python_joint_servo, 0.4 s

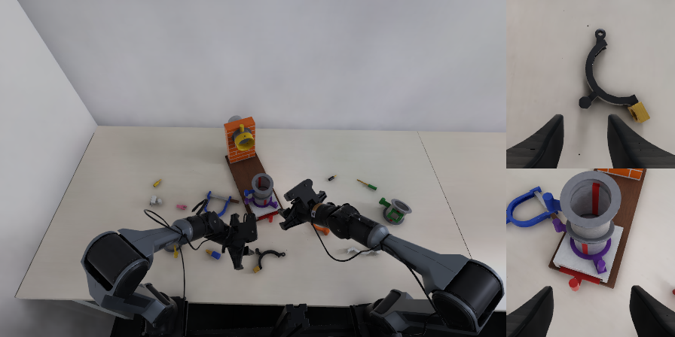R joints 33 79 -43 4 14 -4, 279 -57 162, 53 47 -71, 65 -76 -2, 60. L joints -40 88 -34 -50 28 90, 183 63 68, 6 -49 -87, -99 -13 0, 33. Camera -117 41 929, 57 2 -82, 3 -100 0
right.servo_j([0.573, 1.378, -0.756, 0.077, 0.243, -0.070])
right.gripper.move(0.060)
left.servo_j([-0.690, 1.541, -0.588, -0.875, 0.487, 1.563])
left.gripper.move(0.033)

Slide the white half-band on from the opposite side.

left.servo_j([-0.738, 1.623, -0.597, -0.966, 0.416, 1.631])
left.gripper.move(0.028)
